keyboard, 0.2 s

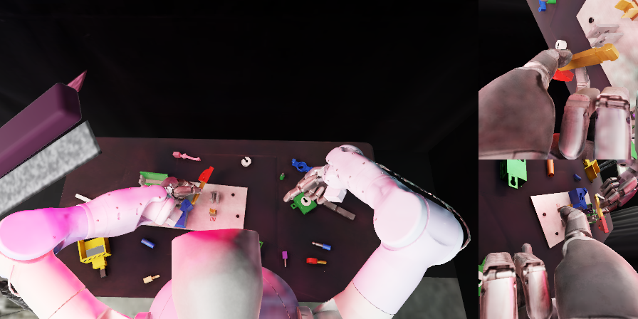R 163 1017 314, -66 50 -57, -38 -87 -31, 66, tips -60 -51 201, -58 -131 203, -28 -74 101, -8 -76 93, 11 -84 84. L -138 1057 360, 81 58 9, -56 73 38, 14, tips -44 84 192, -44 107 192, -28 79 96, -7 80 91, 12 87 82. Camera 1201, 0 91 41, 100 0 0

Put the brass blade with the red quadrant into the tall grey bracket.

R> a4 f2 s4 k1 e7 j5 x1 L> d42 r4 s19 k4 e1 l7 x14
